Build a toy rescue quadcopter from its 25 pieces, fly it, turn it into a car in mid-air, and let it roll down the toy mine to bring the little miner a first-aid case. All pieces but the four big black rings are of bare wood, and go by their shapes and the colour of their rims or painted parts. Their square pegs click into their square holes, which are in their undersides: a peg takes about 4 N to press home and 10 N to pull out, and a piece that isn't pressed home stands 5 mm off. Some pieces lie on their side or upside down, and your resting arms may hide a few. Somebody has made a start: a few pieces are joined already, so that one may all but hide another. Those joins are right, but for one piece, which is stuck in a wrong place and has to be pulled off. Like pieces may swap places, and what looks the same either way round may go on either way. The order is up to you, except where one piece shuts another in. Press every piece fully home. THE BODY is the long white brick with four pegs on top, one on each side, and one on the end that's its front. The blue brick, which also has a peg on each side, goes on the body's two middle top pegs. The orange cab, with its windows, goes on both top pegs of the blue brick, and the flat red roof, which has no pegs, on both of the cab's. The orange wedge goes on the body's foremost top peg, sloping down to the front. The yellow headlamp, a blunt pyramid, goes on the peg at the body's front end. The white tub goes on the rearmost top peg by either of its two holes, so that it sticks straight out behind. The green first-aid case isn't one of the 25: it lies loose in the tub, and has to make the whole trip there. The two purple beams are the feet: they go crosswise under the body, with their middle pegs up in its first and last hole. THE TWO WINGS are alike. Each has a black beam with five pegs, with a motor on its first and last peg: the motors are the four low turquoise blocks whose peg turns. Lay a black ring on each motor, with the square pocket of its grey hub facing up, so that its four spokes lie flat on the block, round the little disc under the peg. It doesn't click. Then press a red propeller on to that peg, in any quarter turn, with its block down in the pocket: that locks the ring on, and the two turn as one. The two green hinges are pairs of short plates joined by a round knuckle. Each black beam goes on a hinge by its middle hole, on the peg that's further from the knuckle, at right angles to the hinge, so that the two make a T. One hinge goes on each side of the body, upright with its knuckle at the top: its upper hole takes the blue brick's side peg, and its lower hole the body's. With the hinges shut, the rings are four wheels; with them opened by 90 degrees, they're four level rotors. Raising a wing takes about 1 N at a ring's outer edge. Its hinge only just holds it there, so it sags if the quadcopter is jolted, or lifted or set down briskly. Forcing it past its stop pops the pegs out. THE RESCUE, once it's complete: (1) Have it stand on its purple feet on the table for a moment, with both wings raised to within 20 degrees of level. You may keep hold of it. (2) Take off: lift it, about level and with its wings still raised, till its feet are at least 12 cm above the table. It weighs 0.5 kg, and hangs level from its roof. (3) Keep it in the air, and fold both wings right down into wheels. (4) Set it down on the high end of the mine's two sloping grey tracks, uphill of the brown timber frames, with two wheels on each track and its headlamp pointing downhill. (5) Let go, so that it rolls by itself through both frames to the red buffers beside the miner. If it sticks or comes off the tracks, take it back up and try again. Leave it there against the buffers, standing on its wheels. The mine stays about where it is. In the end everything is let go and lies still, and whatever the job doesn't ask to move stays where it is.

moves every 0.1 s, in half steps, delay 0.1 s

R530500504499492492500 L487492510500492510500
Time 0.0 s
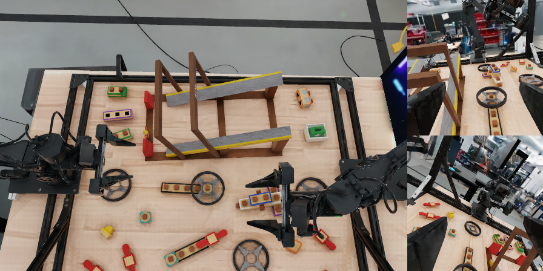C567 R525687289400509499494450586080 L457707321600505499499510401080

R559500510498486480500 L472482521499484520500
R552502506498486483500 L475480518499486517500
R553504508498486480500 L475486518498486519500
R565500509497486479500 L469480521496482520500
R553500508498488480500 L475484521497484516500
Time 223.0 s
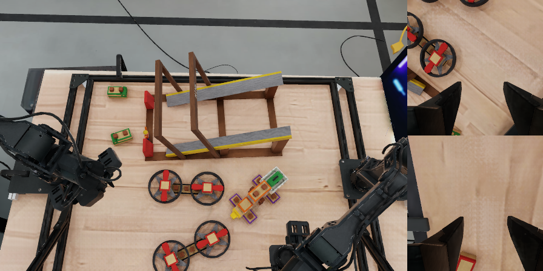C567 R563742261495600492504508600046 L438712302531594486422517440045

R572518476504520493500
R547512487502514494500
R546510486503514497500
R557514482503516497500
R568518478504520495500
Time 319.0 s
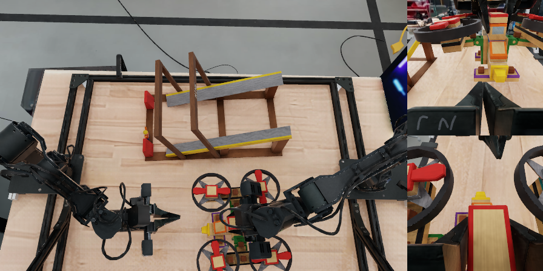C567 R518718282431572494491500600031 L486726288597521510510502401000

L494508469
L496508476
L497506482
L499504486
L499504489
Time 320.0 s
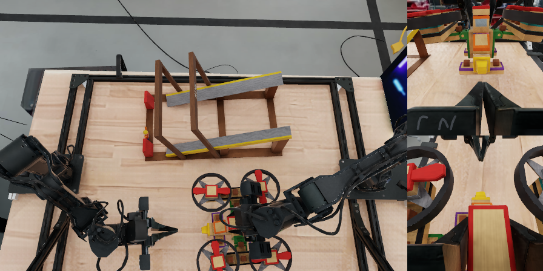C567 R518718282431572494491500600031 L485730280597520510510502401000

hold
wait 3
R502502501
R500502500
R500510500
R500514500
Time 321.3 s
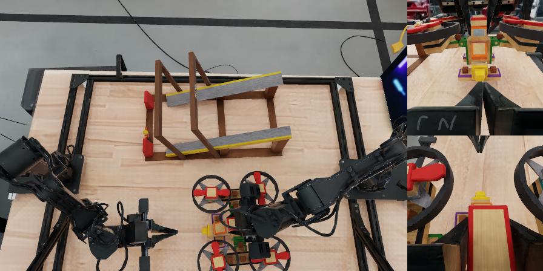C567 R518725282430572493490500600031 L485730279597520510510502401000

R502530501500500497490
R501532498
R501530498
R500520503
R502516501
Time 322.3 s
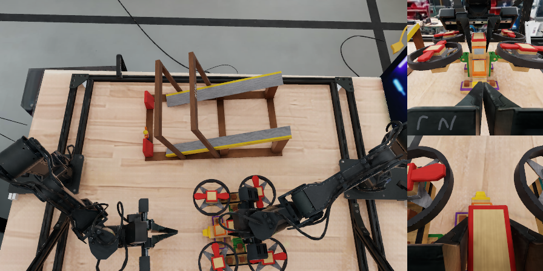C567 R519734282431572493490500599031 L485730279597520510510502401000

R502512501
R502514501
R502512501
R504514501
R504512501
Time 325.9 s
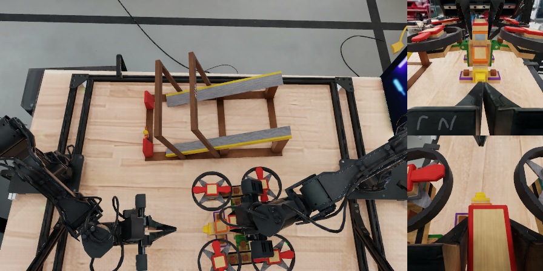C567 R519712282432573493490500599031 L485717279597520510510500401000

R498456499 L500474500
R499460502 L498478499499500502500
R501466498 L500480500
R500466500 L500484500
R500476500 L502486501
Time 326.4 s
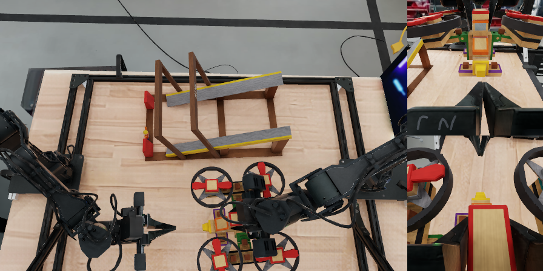C567 R518703282432573493490500599031 L485712279597521510510500401000

R498478499 L500488500
R498484499 L500492500
R500488500 L500492500
L500496500
hold
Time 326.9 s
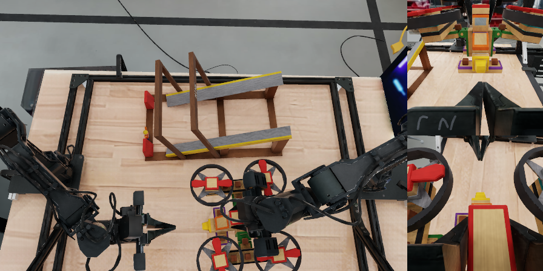C567 R518699282432573493490500599031 L485710279597521510510500401000

hold
hold
L517468470496488507500
L536440441494476513500
L543424429494468516500
L546428432496468517500
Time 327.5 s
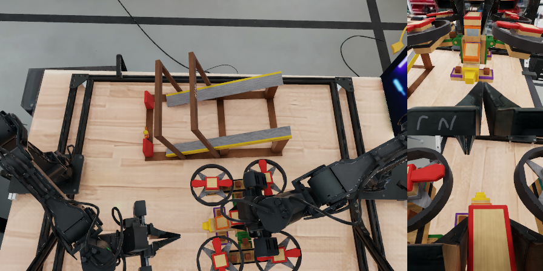C567 R518699282432573493490500599031 L491701270593528522524499403000

L546422432494468516500
L544430435493470515500
L526456459497480510500
L531476479498486506500
L546484486499488507500
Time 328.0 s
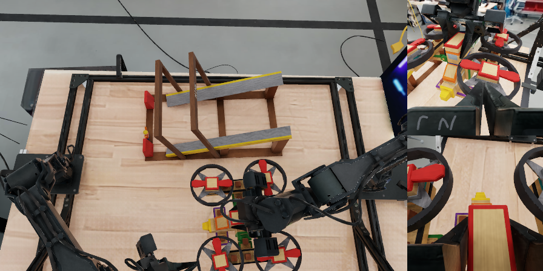C567 R518699282431572493490500599031 L500688257583538540543499410000

L554500503499492504500
L555518522
L538534513
L515532497
L502534481
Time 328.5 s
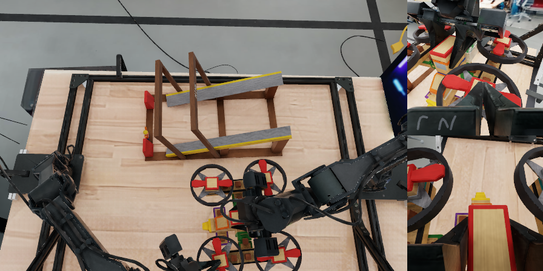C567 R518699282431572493490500599031 L510692258581540543547500412000

L502538476
L502542478
L504542483
L503544490
L502548494
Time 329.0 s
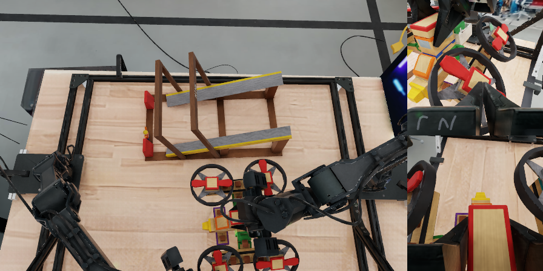C567 R518699282431572493490500599031 L511701254581540543547500412000

L502548501
L502548507
L500540513
L499530514
L499526514
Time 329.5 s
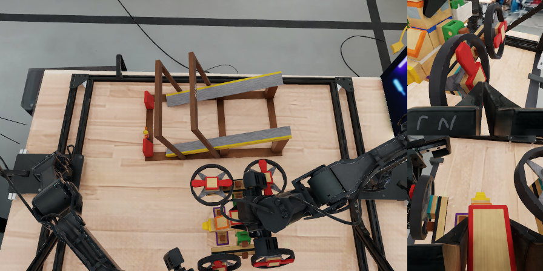C567 R518699282431572493490500599031 L511713255581540543547499412000

L500520516
L500512510
L500504503
L493494484
L486488467
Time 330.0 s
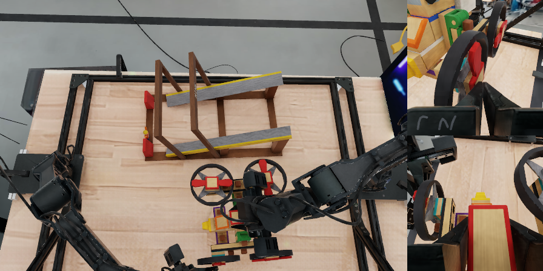C567 R518699282431573493490500599031 L511715256581540543547499412000

L463478467
L444474477502502501500
L456478487
L472476518500510500500
L479470547501518498500
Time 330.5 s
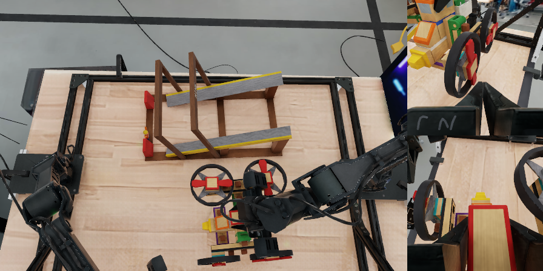C567 R518699282431573493490500599031 L501710251582540541545500411000

L476462561503522500500
L484474538503514500500
L484476538500512500500
L481472552500516500500
L478468557501520498500
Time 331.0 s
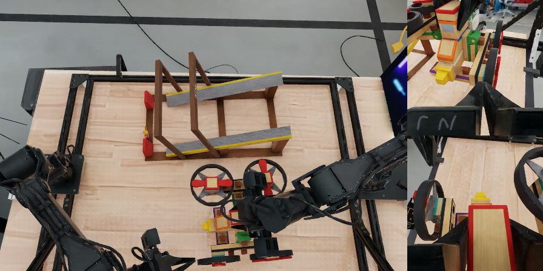C567 R518699282431572493490500599031 L496701264587540528530500405000

L484474541501516498500
L489480535500514500500
L490484534502512501500
L493484531503512500500
L492488525503508500500
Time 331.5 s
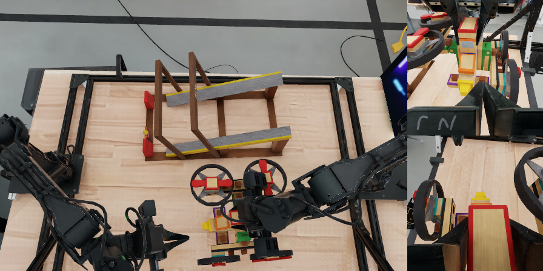C567 R518699282431572493490500599031 L493696273590540517518500402000

L495492519500506500500
L496492517500506500500
L497492513
L498496512502504501500
L497496510
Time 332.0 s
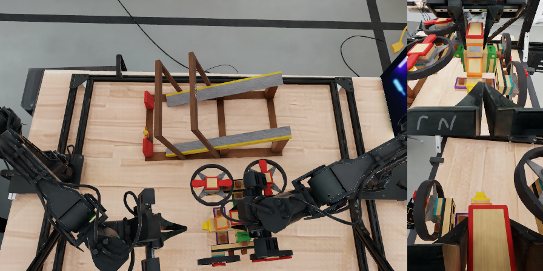C567 R518699282431572493490500599031 L492693276591540513514500401000

L497496510500504500500
L497496510
L496498507
L499498504
hold
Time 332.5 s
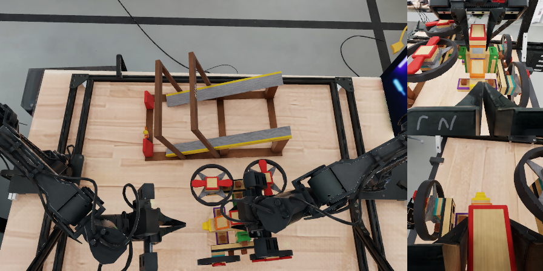C567 R518699282431572493490500599031 L492692278591540511512500401000

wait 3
L501492530503512500500
L501480555503524500500
L502476564503528500500
L507478563503528497500
L512480567503528497500
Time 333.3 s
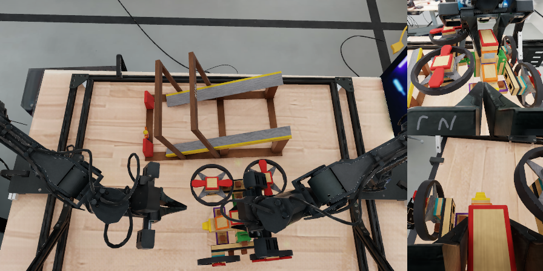C567 R518699282431572493490500599031 L492689290591540496496500400000

L512484564504528498500
L518486559503528500500
L526488560503528500500
L518488544501520498500
L532508508500510500500
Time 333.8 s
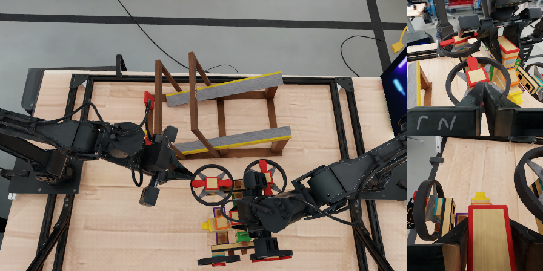C567 R518699282432573493490500599031 L497685306588540476473501404000

L554522485
L544516487
L524518496
L513526500
L507538514
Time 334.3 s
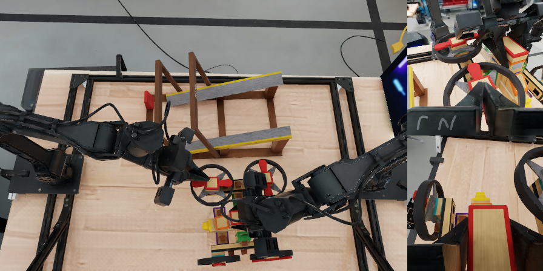C567 R518699282431573493490500599031 L505691304588540475473501404000

L501538524
L498542527
L499546523
L500548516
L501548508
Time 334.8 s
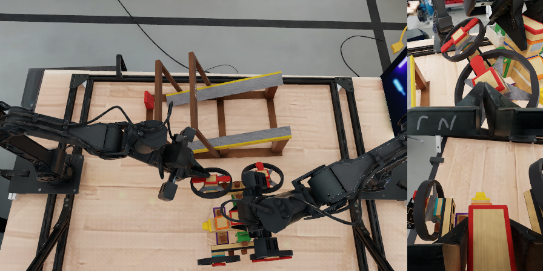C567 R518699282432573493490500599031 L505701309588540475473500404000

L502548501
L502550494
L503540490
L502536488
L501528486
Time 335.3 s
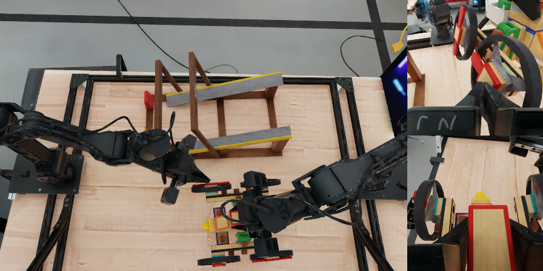C567 R518699282432573493489500599031 L505712308588540475473501404000

L501522486
L502510491
L501504498
L489496514
L479494529
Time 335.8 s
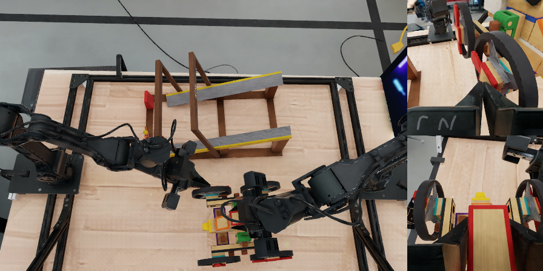C567 R518699282432572493489500599031 L505715307588541475473500404000

L457484527501498498500
L439476514
L453484503
L471494476498490496500
L478498445496480489500
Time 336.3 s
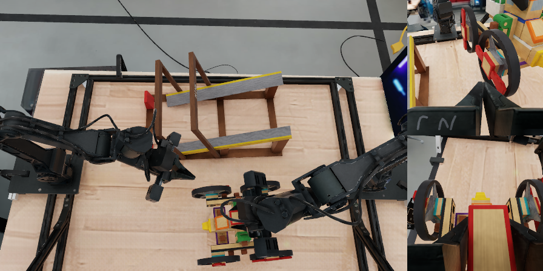C567 R518699282431572493490500599031 L495711310589540477474501403000

L475500436495476488500
L477498437497476487500
L478496435497476487500
L477500437496478489500
L486500460496484492500
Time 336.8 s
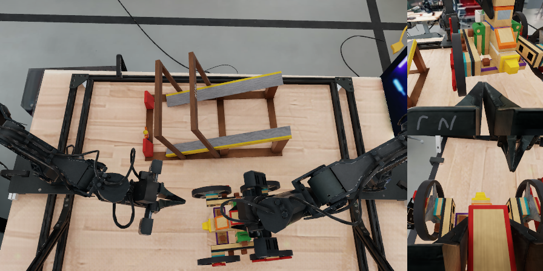C567 R518699282431572493490500599031 L489710292596528496495501400000

L490500465499488494500
L490500465499488494500
L488498467498488493500
L492498475497490495500
L495498481498492496500
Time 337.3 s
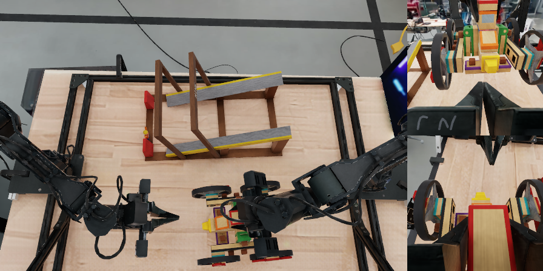C567 R518699282431572493490500599031 L486711284597523505504501400000

L494500482500494497500
L496500486
L499498489498496499500
L498498490
L498500490500496497500
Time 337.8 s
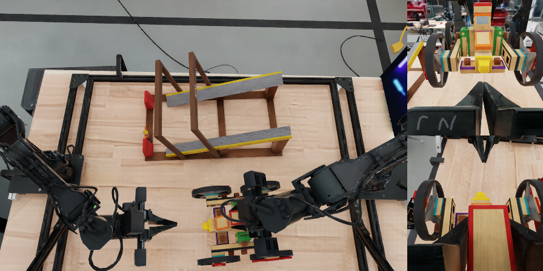C567 R518699282431572493490500599031 L486710281597521508509500400000

L498500490
L498500490498496499500
L498498493
hold
hold
